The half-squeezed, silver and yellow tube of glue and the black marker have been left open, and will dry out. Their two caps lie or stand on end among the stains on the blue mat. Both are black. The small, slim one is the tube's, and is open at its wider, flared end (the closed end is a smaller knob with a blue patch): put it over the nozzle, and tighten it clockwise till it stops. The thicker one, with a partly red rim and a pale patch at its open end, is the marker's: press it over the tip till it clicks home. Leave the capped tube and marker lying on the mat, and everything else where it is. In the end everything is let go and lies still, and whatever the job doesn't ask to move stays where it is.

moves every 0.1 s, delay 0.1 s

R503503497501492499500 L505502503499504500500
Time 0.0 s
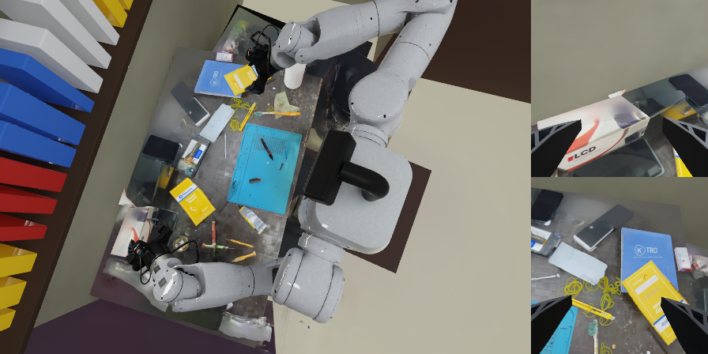C581 R488726370442581507513501599089e599649373 L405727242437557553564500576090e518722207

R505506494503484498500 L509504506498507501500
R508509495503483498500 L511506507497509501500
R507508495503483498500 L512507507497509500500
R507508496503482497500 L512506507497509500500e501499494
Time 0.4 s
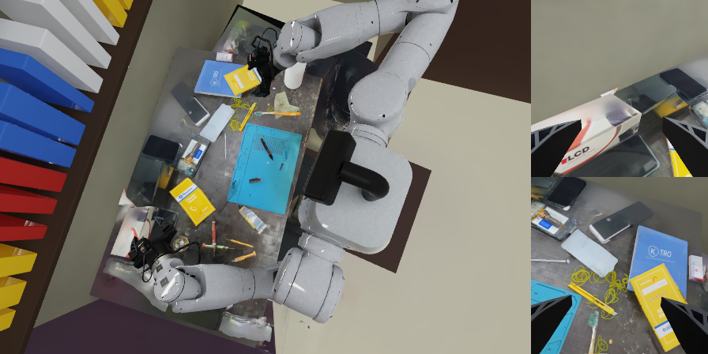C581 R490729367443582497491497600089e600649372 L408728244442558557571503570090e519721204

R507508495503482498500 L512506507497509500500e501499495
R506508495503482498500 L511506507498508500494
R507508494503482498500 L511506507497508500494
R505507494503482498500 L512506508497509500495
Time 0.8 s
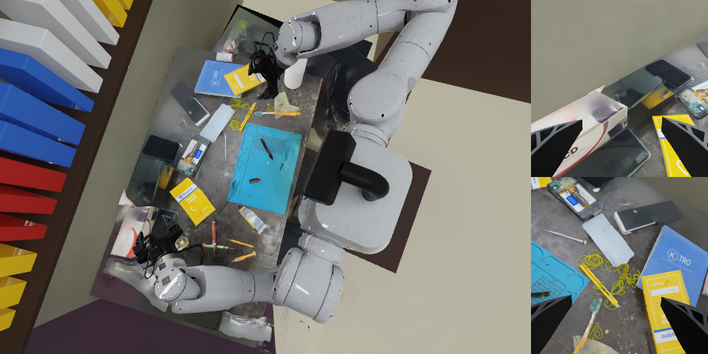C581 R493732364448584486465494593089e599649373 L412730247448560561579506561087e519721201

R506508494503482498500 L512506507497509501500
R505508494503482498500 L512507507497509500500e501495481
R506508494503482498500 L513507507497509500500e499494478
R506508493503482498500 L512507505497509500500
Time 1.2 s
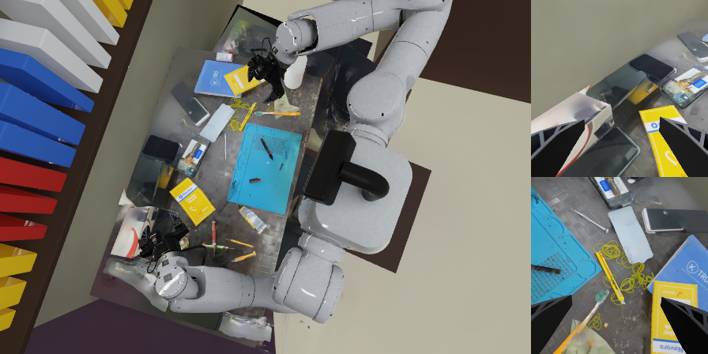C581 R495735361455586477441491580089e597650374 L417732250456562565586509550084e519719196

R506508494503482498500 L512507506497509500500
R505508493503483498500 L512506507497509500500
R504507493503484498500 L512506507497509501500e497492481
R503507491502486498500 L512506507497509501494e496491478
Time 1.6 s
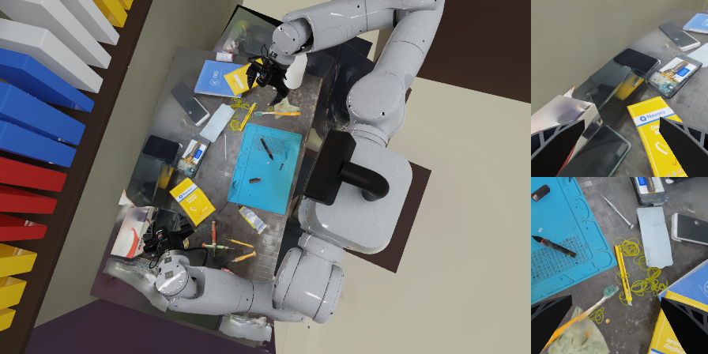C581 R498738359463589471424490564089e594651376 L421734252463564567591511540084e518718192

R501507490502488499500 L512508505496509500494
R500508489502489499492 L512507506497509500495
R500508488501489499492 L512506507498509500500
R500508488501490499491 L512505507497509500500e493491483
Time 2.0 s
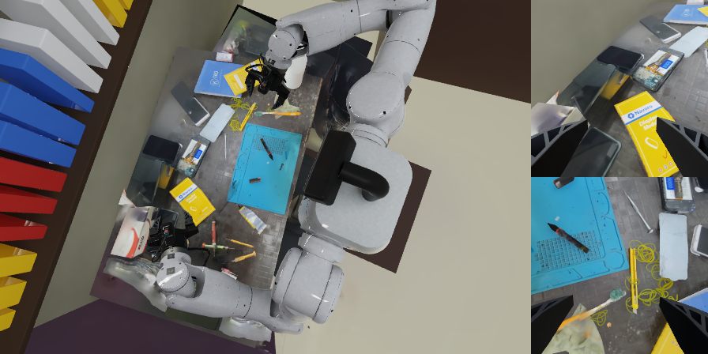C581 R499741354472590468413489547085e590653377 L426736255471566569595514526078e516715185

R501508489502490498495 L512505507497509500500e492489481
R501508488502490498490 L512507506496509501500
R500508487501489499492 L512507507497509501500
R501509487501489499495 L513507507497510500500
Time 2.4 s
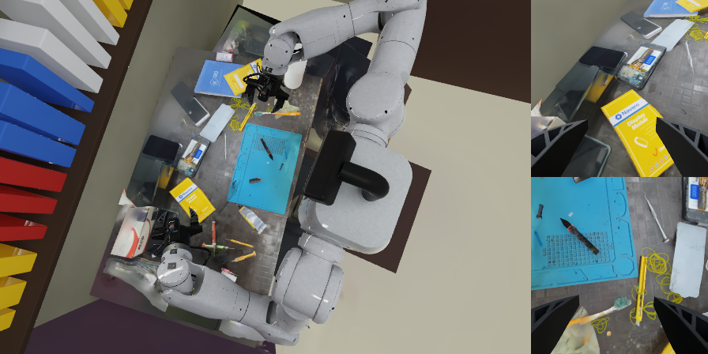C581 R499744350478592466406490534073e586656379 L431738258480569570598515514077e513712180

R501508489501491498500 L510505506497509500500e490489486
R501508488501491498492 L510504507497508501493e489487484
R500508488502489499492 L511506506497509501493
R500509487502489499495 L513506507497510501500
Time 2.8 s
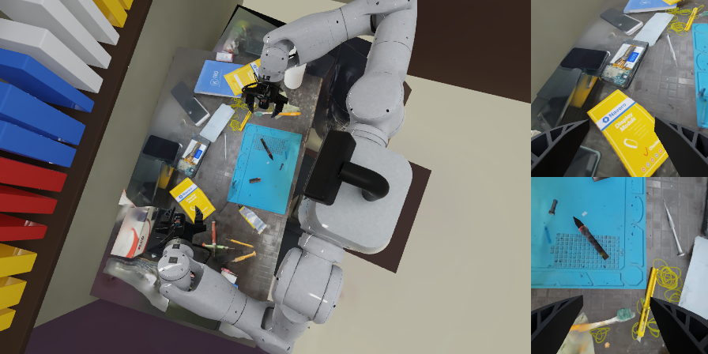C581 R499747345485593466402491520065e581658380 L435740261488571569599516501073e510708176

R500507489501491499500 L510504506497508501500
R501507489501490499492 L510504506497508501500e488489490
R501508489502489498492 L512505507497510501500e486488489
R500509487501489498495 L512506506497510501500
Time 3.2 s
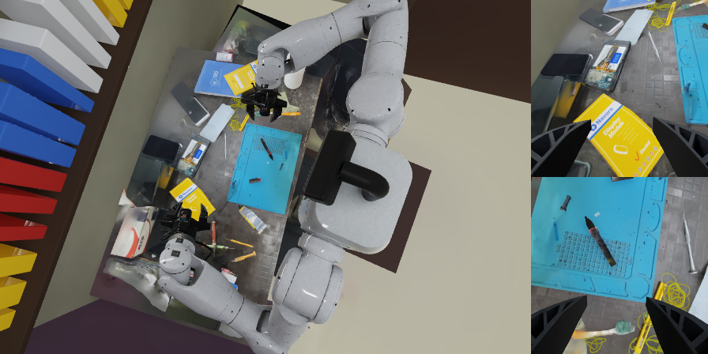C581 R499750341491594466400492506058e577661380 L440742263495573568598517488071e506706173

R499507489501491499500 L510504506498508500500
R500507490502491499492 L510504506497508500494
R500508488502490499492 L511505507497509501494e484489495
R500508486501489499495 L512505508497510501500e483488494
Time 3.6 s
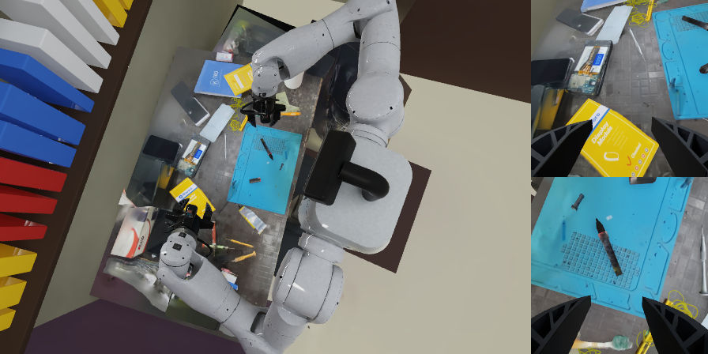C581 R499753337497595468401494492050e571664381 L445744266503576565595517476067e502704172

R500507489501490499500 L509505504497509501500
R499506490502491499500 L509504505497508501500
R499507490502491499500 L509505506497508501500
R500508488501489499488 L511504508498510501500e484492500
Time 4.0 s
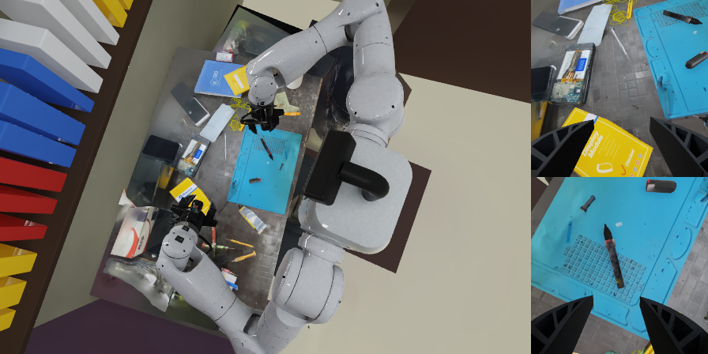C581 R500756332503595470403496478047e565667380 L449746268510579561592517463066e497701172

R500508488501489499488 L511504508498510501500e483490499
R500508488502489499493 L510505506496510501500
R500507490502491499500 L509504506497508501500
R500506490502491499500 L509503507498508501495
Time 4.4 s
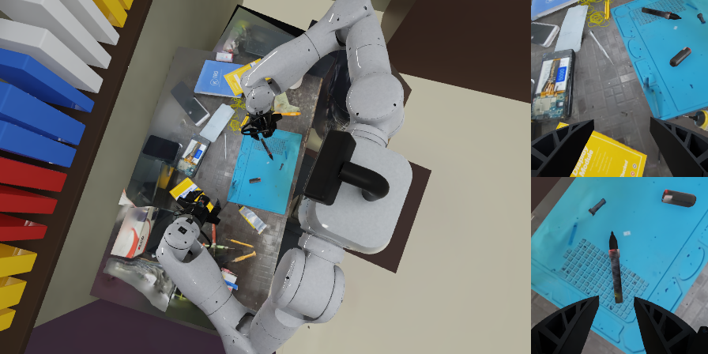C581 R500759327509596473407498464036e559669380 L454748271517581556586516451066e492698172

R499507490502490499500 L511504507498508501495e486493503
R499504493501494499500 L511504508498509501495e484491503
R499501498 L509504505497509501500
L509504506497509501500
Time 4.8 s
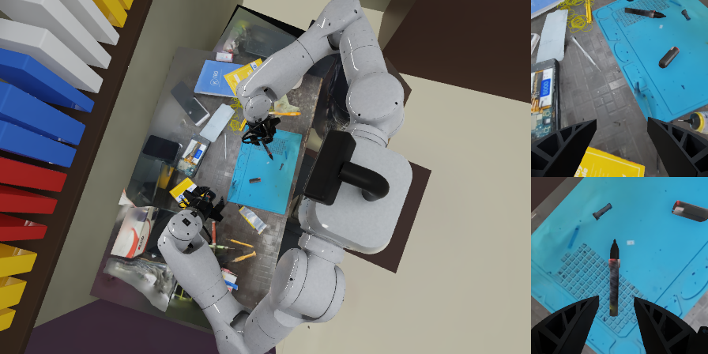C581 R500761324512596475411500454036e555671379 L458750273522582552580515442061e488697174

L510504508498509501500
L511504509498509500500e485494508
L511504508497509500500e483491507
L508504506497509502500
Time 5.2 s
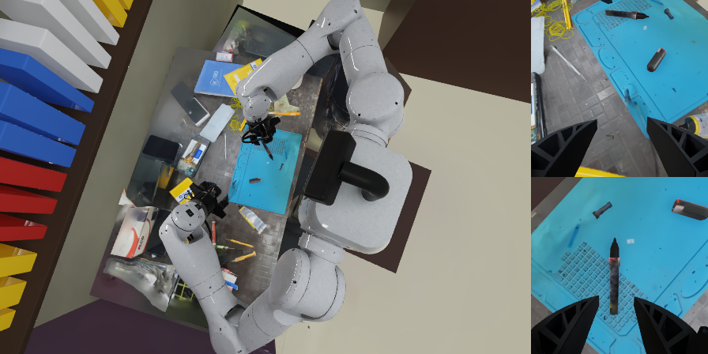C581 R500761324512596476411500455036e555671379 L462752276528584546572513432060e484697177

L508503507498509502500
Re497494501 L511504508498509501494
Re497494501 L511504508497509500494e485493510
L511504508497509500495e483490510
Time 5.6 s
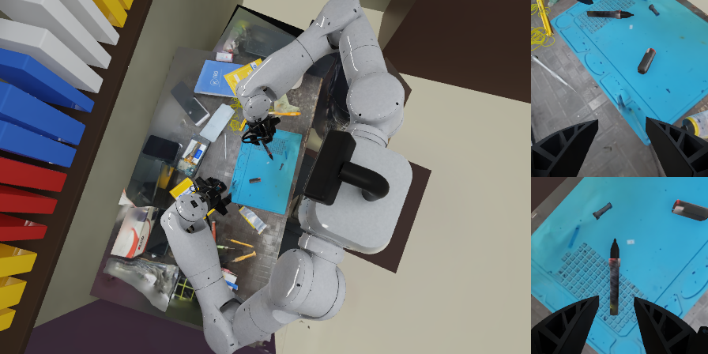C581 R500761324513596476411500454036e554671379 L467754278533587538561511422056e479696182

L508504506498509502500
L509504507498508501500
L512505507497509500500
L511504508498509501500e485492514
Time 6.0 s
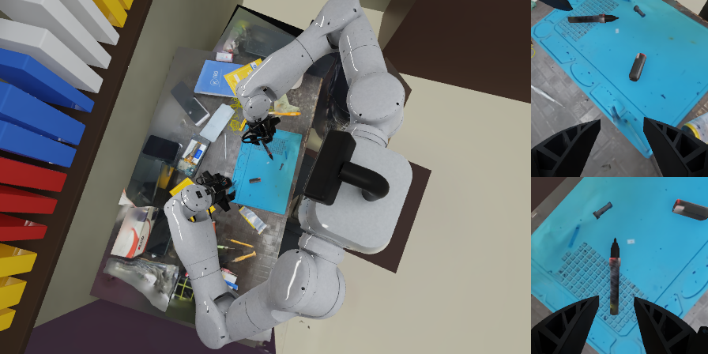C581 R500761324513596476411500454036e554670379 L471756281536588530552508415053e474694186

L510503508498509501500e483488513
L503502503498505501500
L504501505499505501500
L507503504498506501500
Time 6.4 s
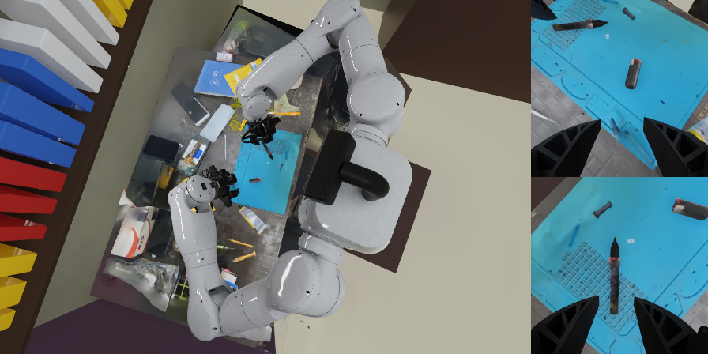C581 R500761324513596476411500455036e554670379 L474757283538589524543506410053e469692191

L508503505498506500500e488490511
L506502505499505500495e486486510
L503502503499505502495
L504501504499505501500
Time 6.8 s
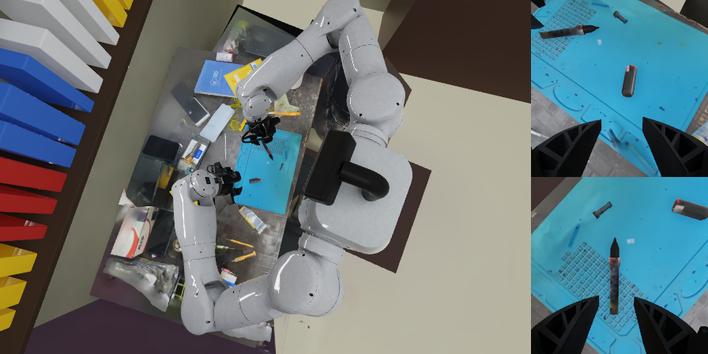C581 R500761324513596476411500455036e554670379 L477759284539590519536504407050e466689195

L505502504499505500500
L504502504499504500500e490490509
L504502503499503501500e489487508
Re497495501 L501501502498503502500
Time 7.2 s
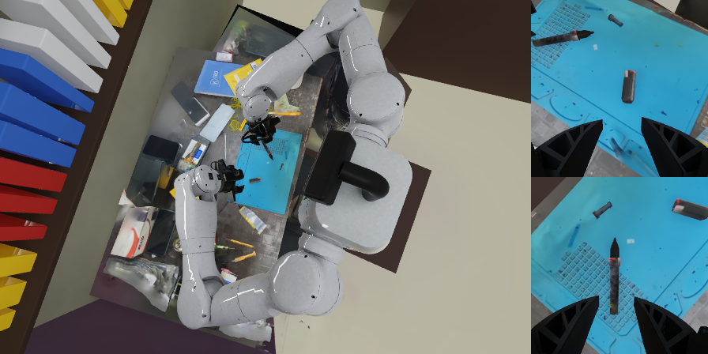C581 R500761324513596476411500455036e554670379 L480760286540590516531503405049e464688198

Re497495501 L503500503499503501500
L504501502499504500500
L503502501499503500500e493491507
L503502502499503500500e491488508
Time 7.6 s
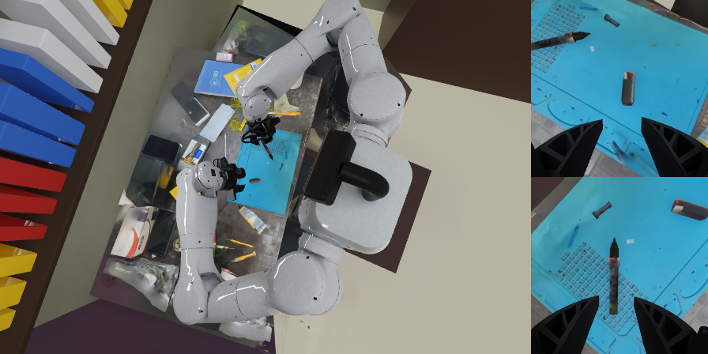C581 R499761324513596476411500455036e553669379 L481760287540591513527502404049e462686201

L502501502499503501500
L502501503499503501500
L504501503499503500500
L504502502499503500500
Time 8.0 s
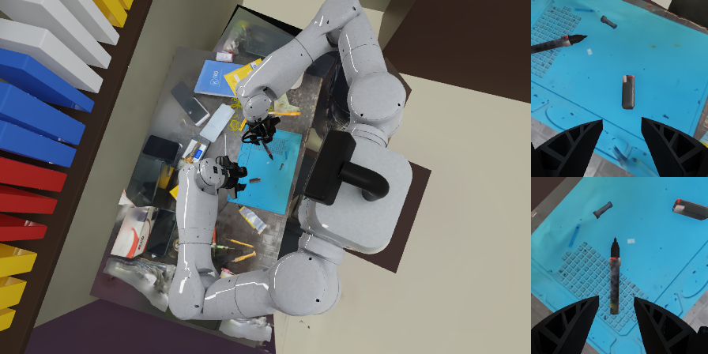C581 R500761325513596476411500454036e553669379 L482761287540591510523501403049e460683204

L504502502499503500500e493490509
L502501501e492487507
L498499501
L498499501
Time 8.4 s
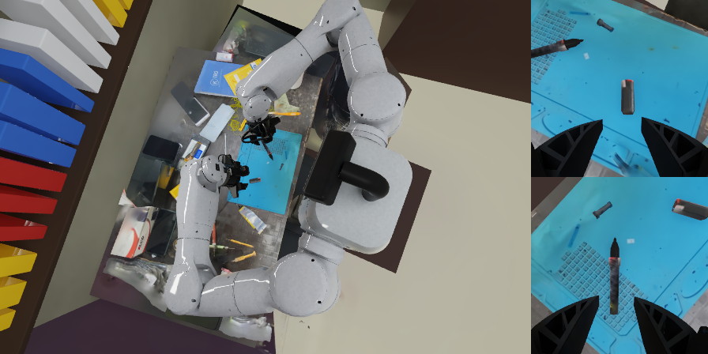C581 R500761324513596476411500455036e553669379 L483761288541591508520500402049e458681206

hold
hold
R503503497 L504503499
R505506494 L508506498
R507508492 L511508497
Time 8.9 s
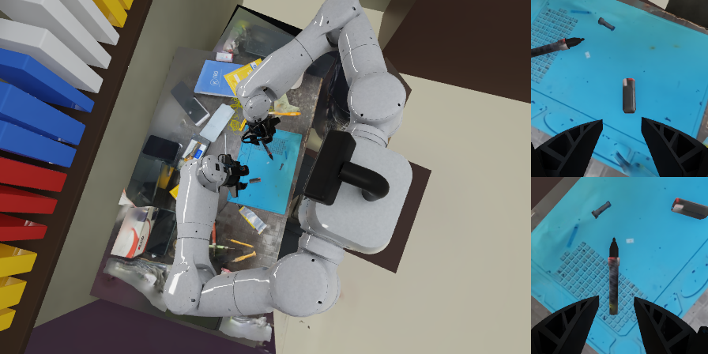C581 R500762324512596476411500455036e553669379 L484762288540591508520500402049e458681206

R507508492 L511508496
R507509493 L510508496
R506510494 L509509497e499498501
R505510495 L508510498e499498502
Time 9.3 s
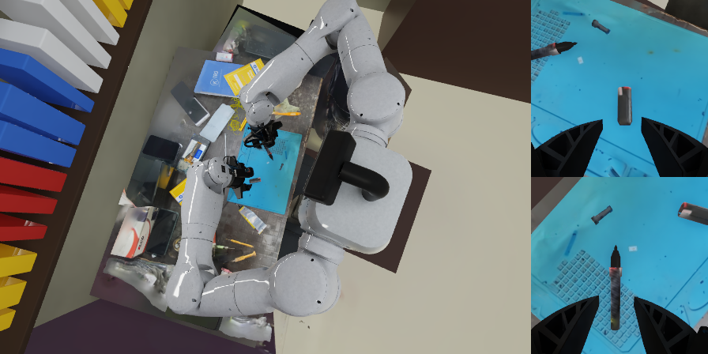C581 R502765322512596476411500455036e553670379 L487764287540591508520500402049e459682206

R503511496 L505510499
R502511497 L505510501
R503511497 L505511500
R503510498 L505510500
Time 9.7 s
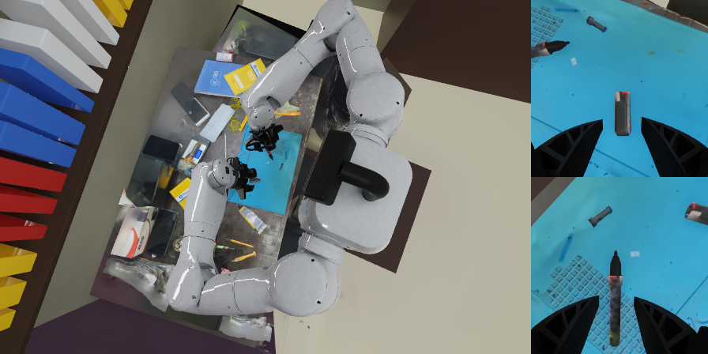C581 R503769320512596476411500455036e552672378 L489769287540591508520500402049e459682207

R503509498 L505509500
R502505499500499500464 L504506500500501500460
R501502500500499500464 L502503500500501500460
R501501500500499500478 L500501500500500500466
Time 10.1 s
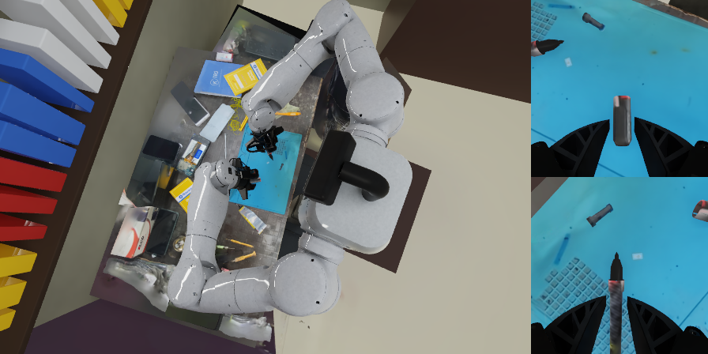C581 R503771319512596476411500454022e551673377 L491771287540591508520500402035e459684208

R501501500500500500490 L500500500500500500485
R501501500500500500490 L500500500500500500484
R501501500500500500490 L500500500500500500484
R500496500 L500496500
R500491500 L500491500
R500488500 L500488500
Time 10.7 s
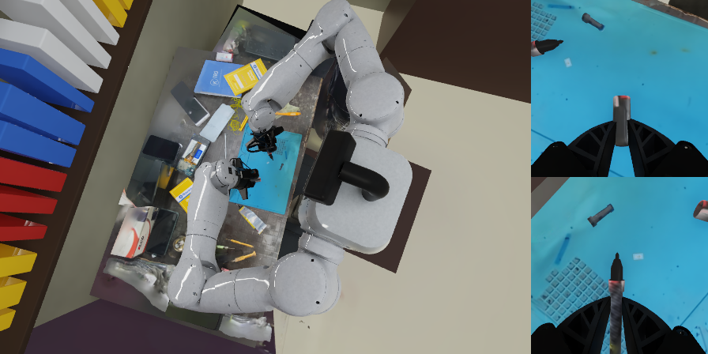C581 R503771319513596476411500454010e551673378 L491771287540591508519500402017e459684208

R499487500 L499486501
R499487500 L499487500
R499487500 L499487501
R499487500 L499487501
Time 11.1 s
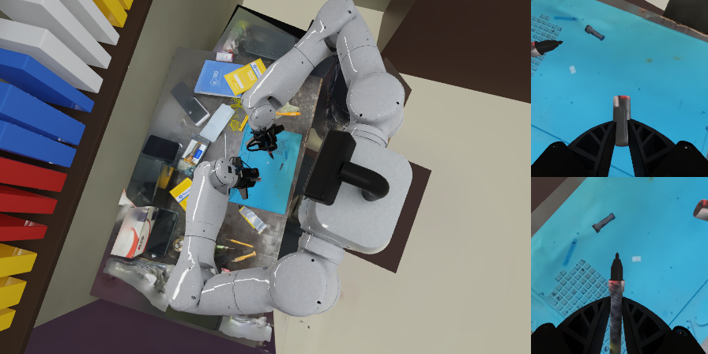C581 R504767319513596476411500454010e552672378 L491767287541591508519500402017e459682207

R499487500 L499486501
R499486500 L498486501
R499486500 L498487501
R499491500 L499491501
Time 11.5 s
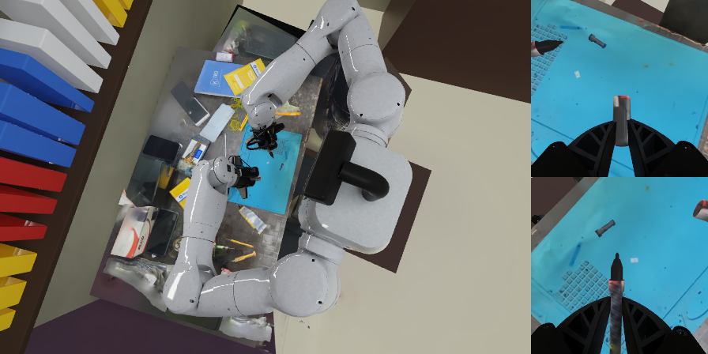C581 R504762319513596476411500454010e553670379 L491762287541591508519500402017e458680206

R499496501 L499496500
hold
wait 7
R497500497499506501490 L501496500497493498490
R493500494498512503490 L501492500495487495490
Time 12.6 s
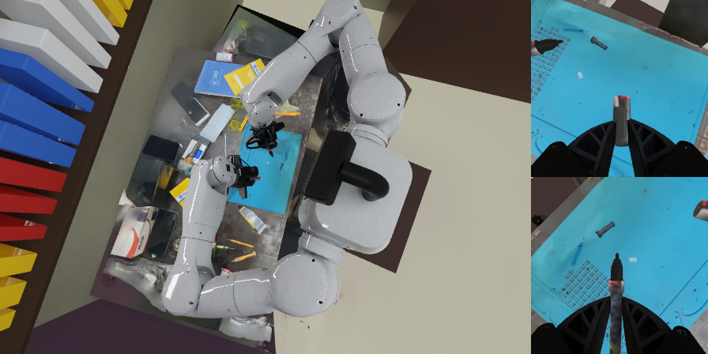C581 R503760319512596475410500456010e554669379 L491760287541591508521499402017e458680206

R492500492498515504490 L501491501494485493490
R493500492498515504490 L501493500493484493490
R494500492497515505490 L501493500493484494490
R494500493497515505490 L502493500493484494490
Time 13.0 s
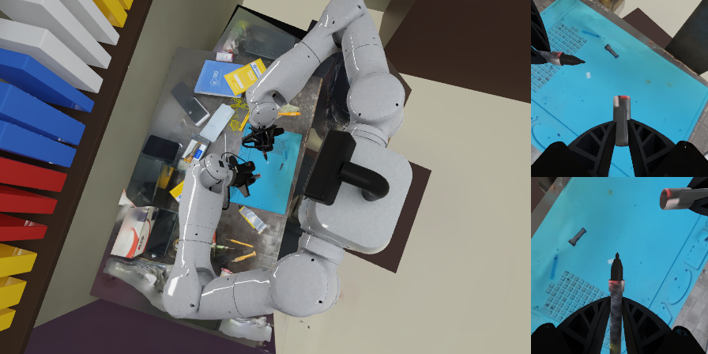C581 R499760316500596471403493475010e557670379 L492756287547588509541488410017e458680204

R494500493498515504490 L501493500493484493490
R493499492498515504490 L501493500494484493490
R497500494499508502490 L500497500496490496490e499496496
R497500495499507502490 L501497500497491497490e499496497
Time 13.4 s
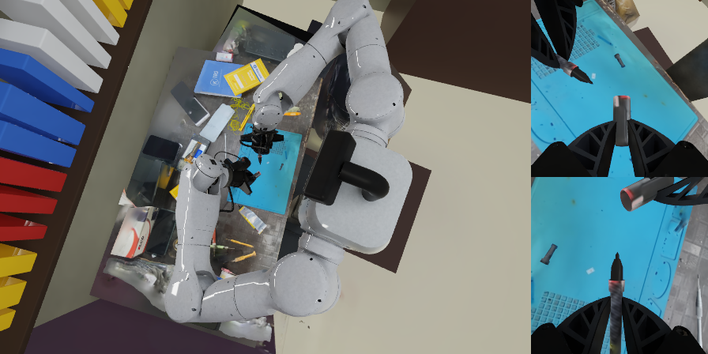C581 R496759314489595470401487495010e560670380 L492753287552585512557476421017e459681203

R494500495498511503490 L500496499495489496490
R496500495498509502490 L500497499496490496490
R500501498500504501490 L500499500495489496490
L501500500494486495490
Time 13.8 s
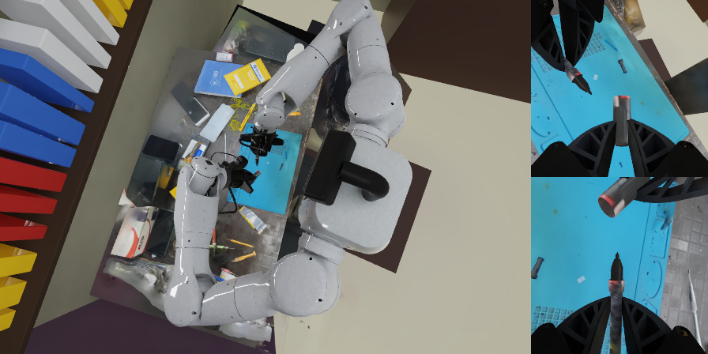C581 R494759312482594470402484507010e562671379 L493751287555582515566468432017e459680201

L501503501494484494490
L502507500493484493490
L502509499493485493490
L501508500494487494490
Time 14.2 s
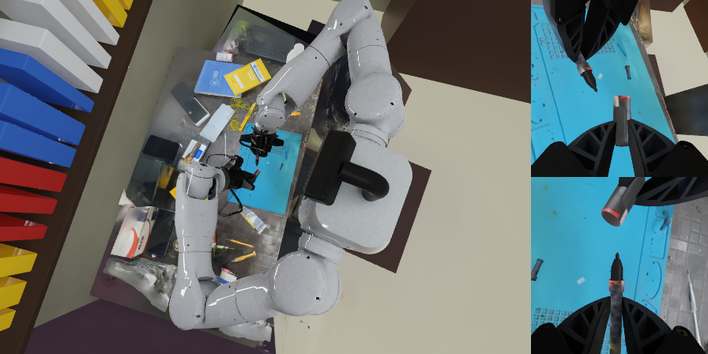C581 R495759312482594470402483508010e562672379 L493752288558579520576456451017e461684198

L501506499496489496490
L501506500496490496490
L502506499496491496490e502501495
L502506500496490496490e501500496
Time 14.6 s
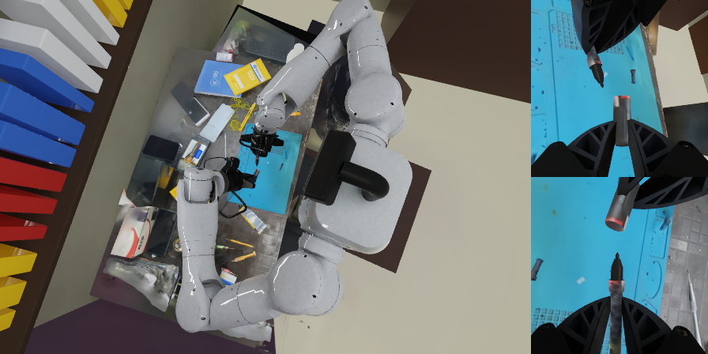C581 R495759312481594471402483508010e562672379 L494753288560576524579449466017e464687196

L500506498496493498490
L501506498497494497490
L501505500496492496490
L500506499495490496490
